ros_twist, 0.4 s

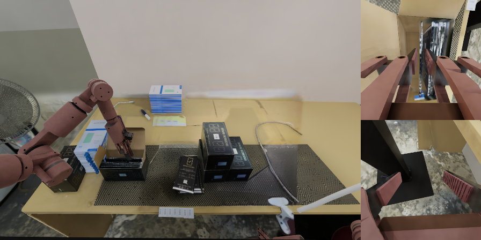R 165 -224 -25, 10 65 -75, 99 -17 -1, 80. L 487 241 107, -15 -16 -98, -99 0 15, 16. Base. Camera 58 0 688, 76 1 -65, 1 -100 -1

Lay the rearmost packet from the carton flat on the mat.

right_twist: {linear: {x: 0.000, y: 0.000, z: 0.000}, angular: {x: 0.00, y: 0.00, z: 0.00}}
right_gripper: {position: 0.081}
left_twist: {linear: {x: 0.001, y: -0.005, z: -0.002}, angular: {x: -0.03, y: -0.03, z: -0.01}}
left_gripper: {position: 0.016}
cmd_vel: {linear: {x: 0.000, y: 0.000}, angular: {z: 0.000}}
